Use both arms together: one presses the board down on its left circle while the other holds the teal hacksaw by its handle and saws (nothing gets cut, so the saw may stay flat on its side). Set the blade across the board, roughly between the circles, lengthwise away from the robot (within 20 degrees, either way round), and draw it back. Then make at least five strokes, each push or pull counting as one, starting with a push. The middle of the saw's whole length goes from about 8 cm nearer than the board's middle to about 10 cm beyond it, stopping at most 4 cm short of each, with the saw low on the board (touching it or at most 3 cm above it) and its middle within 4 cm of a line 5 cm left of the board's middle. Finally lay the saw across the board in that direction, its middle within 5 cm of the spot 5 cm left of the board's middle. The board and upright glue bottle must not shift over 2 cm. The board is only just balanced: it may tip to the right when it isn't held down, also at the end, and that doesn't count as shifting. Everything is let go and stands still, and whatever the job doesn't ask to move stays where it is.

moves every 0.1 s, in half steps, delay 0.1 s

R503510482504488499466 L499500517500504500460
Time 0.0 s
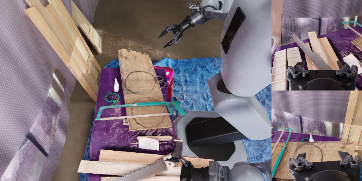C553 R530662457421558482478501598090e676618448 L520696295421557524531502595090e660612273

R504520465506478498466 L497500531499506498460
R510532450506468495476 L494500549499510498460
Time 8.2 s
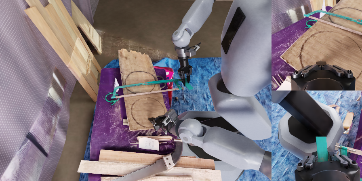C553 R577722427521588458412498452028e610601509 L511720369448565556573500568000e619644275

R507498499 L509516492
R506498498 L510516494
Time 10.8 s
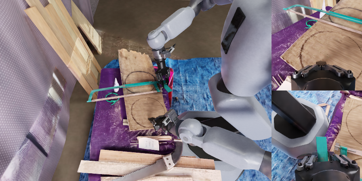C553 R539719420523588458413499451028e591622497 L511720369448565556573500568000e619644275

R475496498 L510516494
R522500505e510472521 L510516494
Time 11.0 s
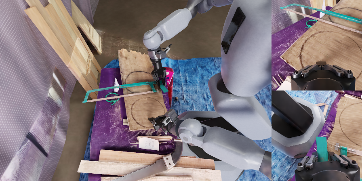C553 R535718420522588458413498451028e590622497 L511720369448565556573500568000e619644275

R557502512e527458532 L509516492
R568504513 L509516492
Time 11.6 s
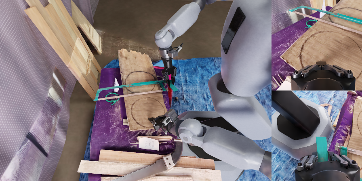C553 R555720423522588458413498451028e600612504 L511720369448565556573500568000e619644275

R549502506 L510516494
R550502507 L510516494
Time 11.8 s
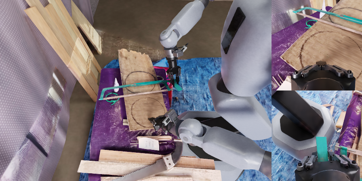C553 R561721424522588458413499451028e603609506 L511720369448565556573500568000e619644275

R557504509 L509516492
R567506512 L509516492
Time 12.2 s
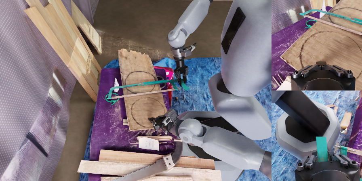C553 R573722426522588458413498451028e607602509 L511720369448565556573500568000e619644275

R511500501 L509516492
R464496494 L509516492
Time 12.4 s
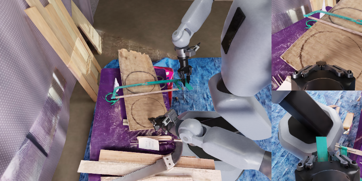C553 R577722427523588458413499451028e608601509 L511720369448565556573500568000e619644275

R424494488e489548483 L510516494
R412492488e486552480 L510516494
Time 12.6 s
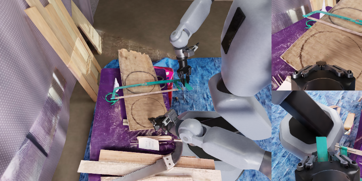C553 R572721426524588458413500450028e607604508 L511720369448565556573500568000e619644275

R416492487 L509516492
R417492489 L509516492
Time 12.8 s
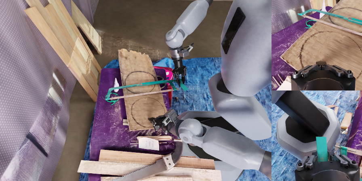C553 R565721424523588458413500451028e605609506 L511720369448565556573500568000e619644275

R413492490 L510516494
R409492488 L510516494
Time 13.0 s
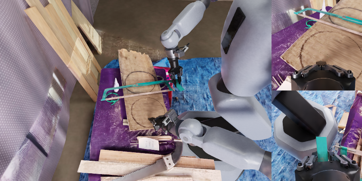C553 R558720423524588458413500451028e602613504 L511720369448565556573500568000e619644275

R433494491 L509516492
R434494493 L510516494
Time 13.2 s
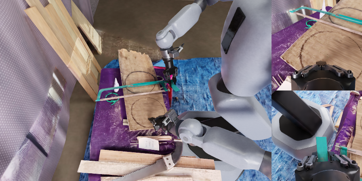C553 R551720422523588458413499451028e599616502 L511720369448565556573500568000e619644275

R427492491 L510516494
R414490488 L509516492
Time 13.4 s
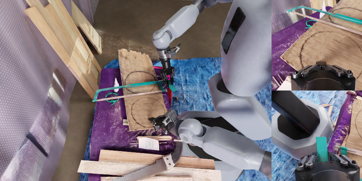C553 R546719421524588458413500451028e595619500 L511720369448565556573500568000e619644275

R421490490 L510516494
R425492492 L510516494
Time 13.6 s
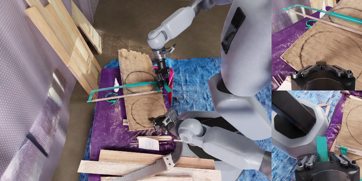C553 R539719420523588458413499451028e591622497 L511720369448565556573500568000e619644275

R475496498e478490502 L509516492
R522500505e508470522 L510516494
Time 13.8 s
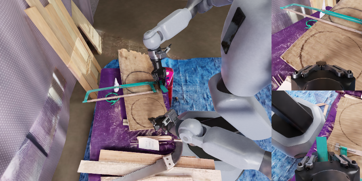C553 R535718419522588457413498452028e590621497 L511720369448565556573500568000e619644275

R561504514 L510516494
R569504510 L509516492
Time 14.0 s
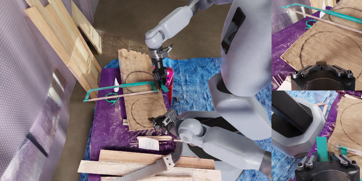C553 R541719421522588458413498452028e592618500 L511720369448565556573500568000e619644275

R567504509 L509516492
R566504510 L510516494
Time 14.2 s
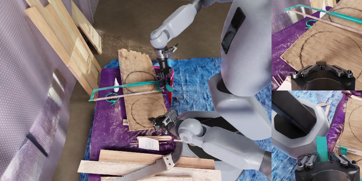C553 R548720422522588458413498451028e596615502 L511720369448565556573500568000e619644275

R567504509 L510516494
R570504509 L509516492
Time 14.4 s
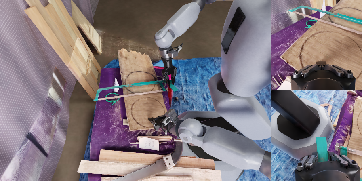C553 R555720423522588458413498451028e599612504 L511720369448565556573500568000e619644275

R549502506 L509516492
R550502507 L510516494
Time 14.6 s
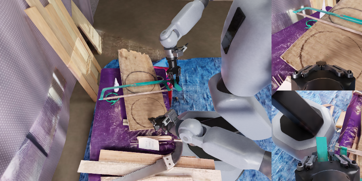C553 R561721424522588458413499451028e602608506 L511720369448565556573500568000e619644275

R557504509 L510516494
R567506512 L509516492
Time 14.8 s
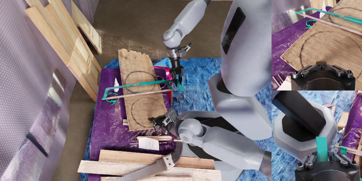C553 R567721425521588458413498451028e605605507 L511720369448565556573500568000e619644275

R562504508 L509516492
R559504508 L510516494
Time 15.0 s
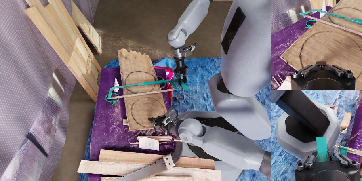C553 R573722426522588458413498451028e607601509 L511720369448565556573500568000e619644275

R510500499 L510516494
R464496494 L509516492
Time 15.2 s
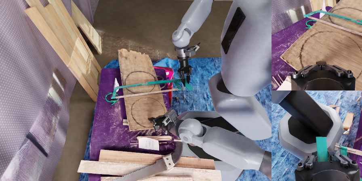C553 R578722427523588458413499451028e607601509 L511720369448565556573500568000e619644275

R424494488 L509516492
R413494490e486552480 L510516494
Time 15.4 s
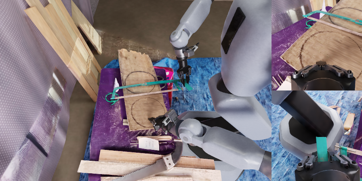C553 R572721426524588458413500451028e606604508 L511720369448565556573500568000e619644275

R414492488e485552479 L510516494
R416492487 L510516494
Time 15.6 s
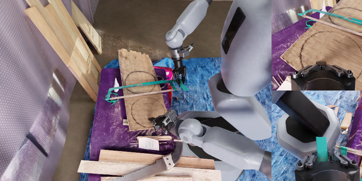C553 R564721424523588458413500451028e604609506 L511720369448565556573500568000e619644275

R414492488 L510516494
R410492489 L510516494
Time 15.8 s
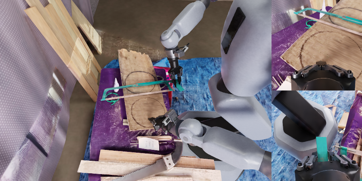C553 R558720423524588458413500451028e602613504 L511720369448565556573500568000e619644275

R434494493 L509516492
R434494493 L510516494
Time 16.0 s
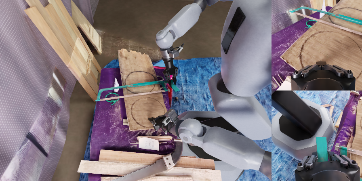C553 R551720422523588458413499451028e599616502 L511720369448565556573500568000e619644275

R426492489 L510516494
R414490488 L509516492
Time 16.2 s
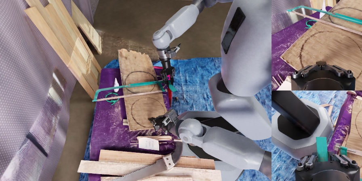C553 R546719421524588458413500451028e595619500 L511720369448565556573500568000e619644275

R421492490 L509516492
R425492492 L510516494
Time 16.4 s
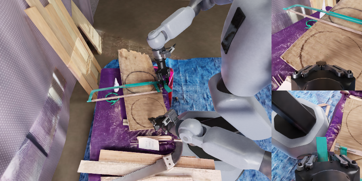C553 R539719420523588458413499451028e591622497 L511720369448565556573500568000e619644275

R476496494e477490501 L510516494
R523500496e505472519 L510516494
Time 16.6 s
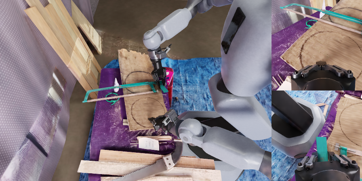C553 R535718419522588457412498452028e589621497 L511720369448565556573500568000e619644275

R564506501 L509516492
R567506496 L509516492
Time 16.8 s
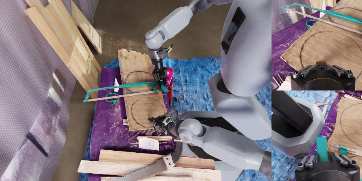C553 R541719420521588458413498452028e591619499 L511720369448565556573500568000e619644275

R561506495 L510516494
R533502496 L510516494
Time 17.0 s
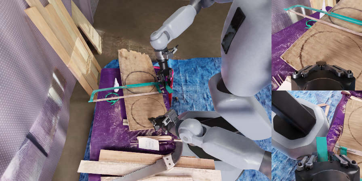C553 R547720419522588458413498451028e594617501 L511720369448565556573500568000e619644275

R526502497 L510516494
R526506499 L510516494
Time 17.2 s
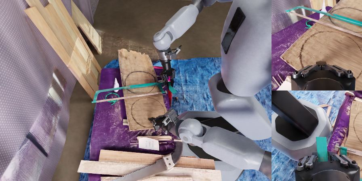C553 R550720419522588458413498451028e596616502 L511720369448565556573500568000e619644275

R528506500 L509516492
R523504499 L510516494
